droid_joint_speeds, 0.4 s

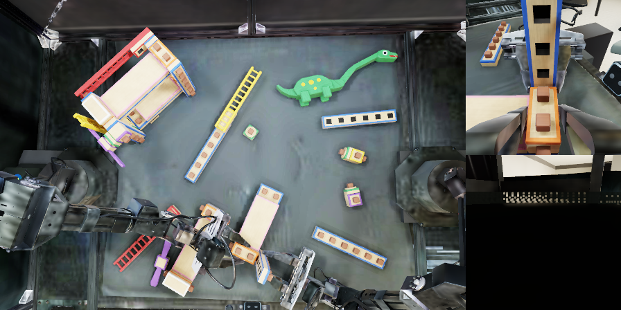R joints 48 44 22 74 -85 -22, -189 -27 47, 41 91 1, -91 41 0, 31. L joints -18 16 46 9 -37 -4, -166 24 61, -37 -82 -43, -91 41 -1, 31. Camera -6 5 862, 10 6 -99, 0 -100 -6

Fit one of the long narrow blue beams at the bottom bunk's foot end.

[-0.16, -0.01, 0.00, -0.07, 0.02, 0.00, 1.00, 0.00, 0.00, -0.03, 0.03, -0.02, -0.02, 1.00]
